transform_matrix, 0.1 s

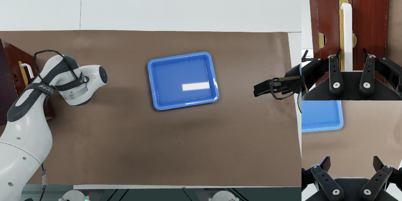R 542 -400 305, -12 -2 -99, 7 -100 1, 88. L 608 497 127, -5 95 -29, 10 -29 -95, 47. Camera 455 -12 838, 11 0 -99, 0 -100 0
right matrix: 0.990 0.075 -0.116 0.542 0.074 -0.997 -0.016 -0.400 -0.117 0.007 -0.993 0.305; gripper: 0.088
left matrix: 0.993 0.100 -0.054 0.608 0.081 -0.287 0.954 0.497 0.080 -0.953 -0.293 0.127; gripper: 0.047

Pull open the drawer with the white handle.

left matrix: 0.994 0.109 -0.025 0.611 0.055 -0.281 0.958 0.499 0.098 -0.953 -0.286 0.129; gripper: 0.046
